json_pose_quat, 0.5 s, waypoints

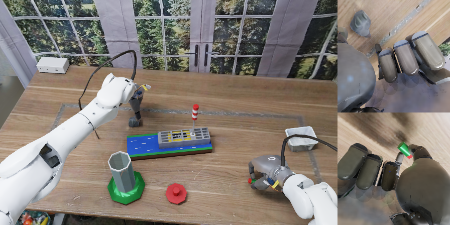R 432 -305 37, -2 2 -100, -98 20 2, 13, tips -52 -151 228, -52 -173 228, -27 -144 133, -6 -146 124, 10 -148 125. L 701 123 66, -18 22 -96, 97 17 -14, 58, tips -70 131 225, -70 201 225, -29 150 123, -9 152 120, 9 156 115. Camera 20 -27 878, 65 1 -76, 2 -100 0
{"right": {"position": [0.432, -0.305, 0.037], "rotation": [0.001, 0.633, -0.774, -0.013], "gripper": 0.013, "thumb": [-0.052, -0.151, 0.228], "index": [-0.052, -0.173, 0.228], "middle": [-0.027, -0.144, 0.133], "ring": [-0.006, -0.146, 0.124], "little": [0.010, -0.148, 0.125]}, "left": {"position": [0.701, 0.123, 0.066], "rotation": [0.141, -0.643, -0.752, -0.026], "gripper": 0.058, "thumb": [-0.070, 0.131, 0.225], "index": [-0.070, 0.201, 0.225], "middle": [-0.029, 0.150, 0.123], "ring": [-0.009, 0.152, 0.120], "little": [0.009, 0.156, 0.115]}}

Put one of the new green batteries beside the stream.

{"right": {"position": [0.450, -0.215, 0.037], "rotation": [-0.002, 0.845, -0.535, -0.001], "gripper": 0.000}, "left": {"position": [0.701, 0.122, 0.066], "rotation": [0.137, -0.645, -0.752, -0.029], "gripper": 0.059, "index": [-0.069, 0.199, 0.225]}}
